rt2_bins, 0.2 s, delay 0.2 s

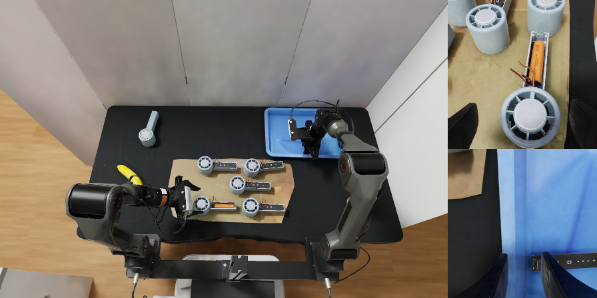R 390 -287 61, 1 3 -100, 100 2 1, 25. L 165 126 84, 13 -76 -63, -99 -16 -1, 78. Camera -110 30 1013, 46 1 -89, 2 -100 0

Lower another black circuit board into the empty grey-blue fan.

0 132 124 127 127 128 128 194 128 128 128 128 128 128 58
